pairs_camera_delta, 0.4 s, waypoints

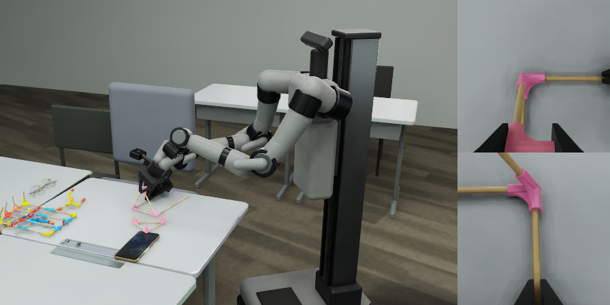R -296 166 1932, -43 76 -49, -86 -18 48, 3. L -293 126 1823, -51 67 55, 51 -28 81, 24. Base. Camera 832, 0 -94 -34

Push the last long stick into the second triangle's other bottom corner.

R: position x=-5 y=+3 z=-10 rotation rx=-0.1 ry=+0.1 rz=+0.0 grip=-3 | L: position x=+1 y=-2 z=+2 rotation rx=+0.0 ry=+0.1 rz=+0.0 grip=-24 | base forward=+0 left=+0 turn_left=-0.1
